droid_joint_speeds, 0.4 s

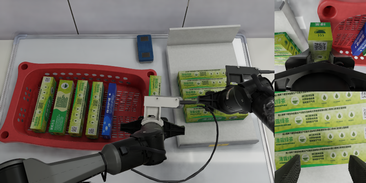R joints 18 84 -52 -8 46 24, 305 -250 140, 28 0 -96, -10 -99 -3, 65. L joints -65 109 -79 35 52 -80, 259 -52 136, 52 -10 -85, 11 99 -5, 26. Camera 7 0 868, 43 -1 -90, -3 -100 0

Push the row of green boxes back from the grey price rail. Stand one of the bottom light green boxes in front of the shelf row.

[0.34, 0.16, -0.45, -0.07, 0.30, 0.39, 0.35, -0.23, 0.33, -0.15, 0.30, 0.01, -0.38, 0.90]
